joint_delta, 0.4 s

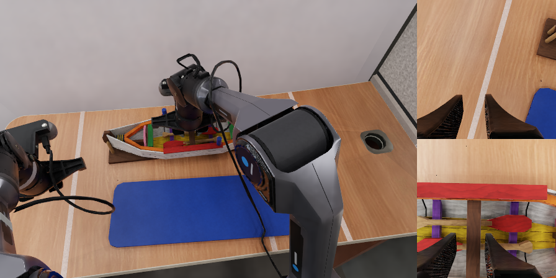R joints 24 112 -79 -7 48 29, 394 -1 61, 25 1 -97, 0 -100 -1, 30. L joints 29 77 -48 1 47 10, 254 291 122, 30 16 -94, 31 -95 -6, 23. Camera -31 6 646, 56 -7 -83, -12 -99 0

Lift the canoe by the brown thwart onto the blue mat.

R498505502494496497470 L500500500500500500501
